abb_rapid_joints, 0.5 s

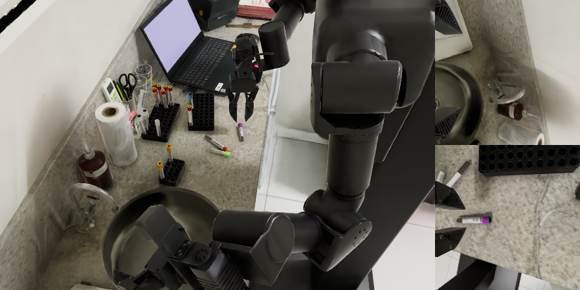R joints -25 -58 69 -143 -144 -61 -74, 233 -162 77, -4 16 -99, -97 -24 0, 28. L joints 3 8 47 -130 -31 47 -91, 376 442 241, 76 -31 -58, -38 -92 -1, 103. Camera 145 741 932, 12 -66 -74, -98 -18 0
T_ROB_R: MoveAbsJ [-24.8,-57.9,68.8,-142.6,-143.8,-61.4,-73.8], vmax, fine, tool0;
T_ROB_R: g_MoveTo 28.4;
T_ROB_L: MoveAbsJ [3.3,8.0,46.9,-130.2,-31.2,47.2,-91.5], vmax, fine, tool0;
T_ROB_L: g_MoveTo 103.0;

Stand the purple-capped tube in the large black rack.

T_ROB_R: MoveAbsJ [-24.5,-58.3,69.7,-142.0,-143.9,-61.1,-72.4], vmax, fine, tool0;
T_ROB_R: g_MoveTo 29.7;
